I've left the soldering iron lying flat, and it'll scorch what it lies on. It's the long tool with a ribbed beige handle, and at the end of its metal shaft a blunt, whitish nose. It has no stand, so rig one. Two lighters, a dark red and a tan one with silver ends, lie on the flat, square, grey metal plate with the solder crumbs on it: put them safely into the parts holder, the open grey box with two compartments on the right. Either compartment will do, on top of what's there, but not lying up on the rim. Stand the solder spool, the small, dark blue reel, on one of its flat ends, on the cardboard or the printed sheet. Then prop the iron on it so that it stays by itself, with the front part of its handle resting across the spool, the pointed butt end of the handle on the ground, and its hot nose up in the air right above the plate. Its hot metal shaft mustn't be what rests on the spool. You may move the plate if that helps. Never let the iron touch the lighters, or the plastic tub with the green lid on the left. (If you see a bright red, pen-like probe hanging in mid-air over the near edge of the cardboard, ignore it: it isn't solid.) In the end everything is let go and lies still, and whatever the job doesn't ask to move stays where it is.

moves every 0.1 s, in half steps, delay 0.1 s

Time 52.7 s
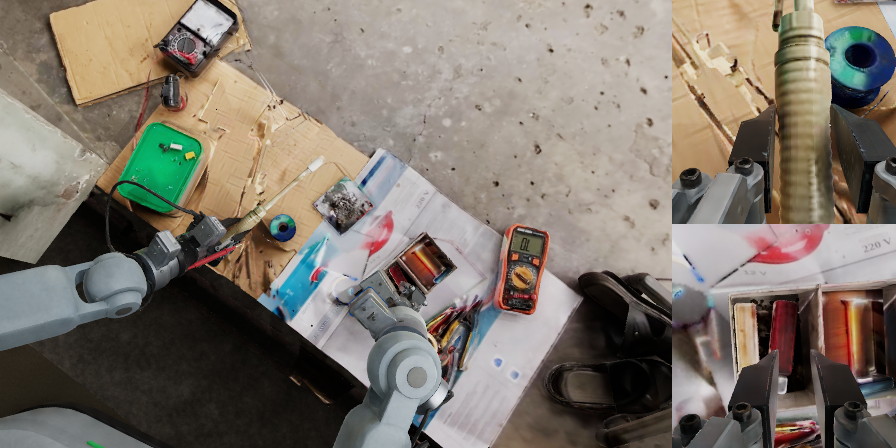C580 R526762270508590543574465557018e484700155 L453787299563566541556498417028e333692243

L508500499504518499490
L507500497504516499490
L509502494502518498490
L511502496502518498490
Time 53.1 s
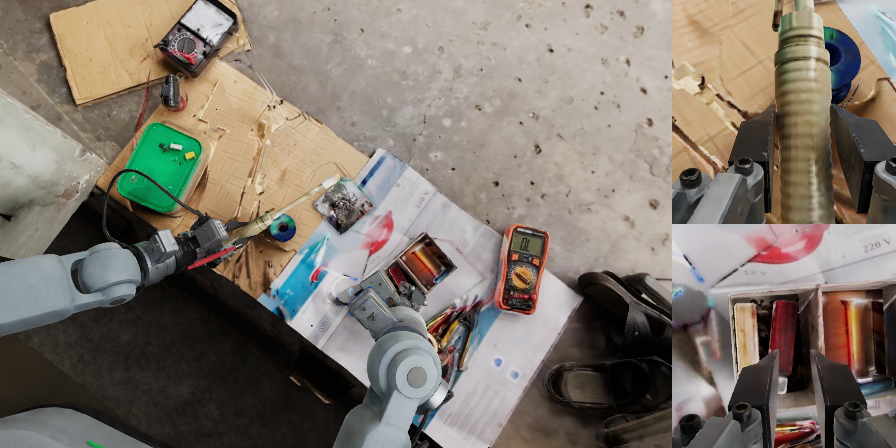C580 R526762270508590543574465557018e484700155 L456787297570564532542499409028e332689247

L506502501502512498490
L506502499502512498490
L507502495504516499490
L504500501504510499490
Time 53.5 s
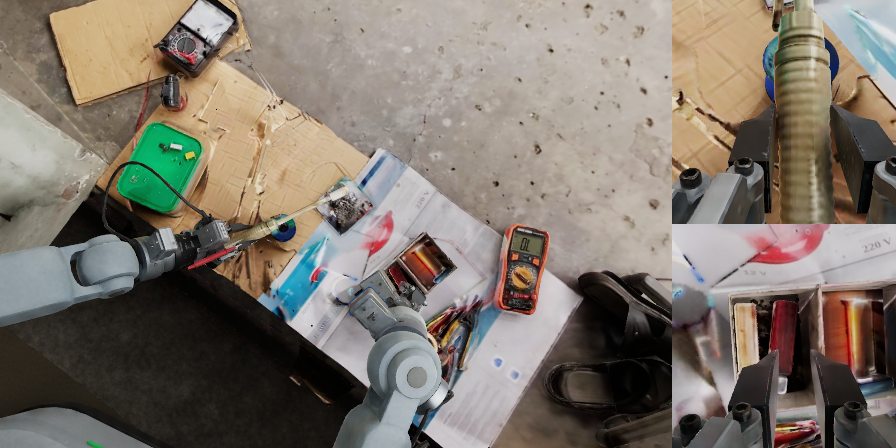C580 R526762270508590543574465557018e484700155 L457788296574562527534500406028e333688249

L499500506
L499502504
hold
hold
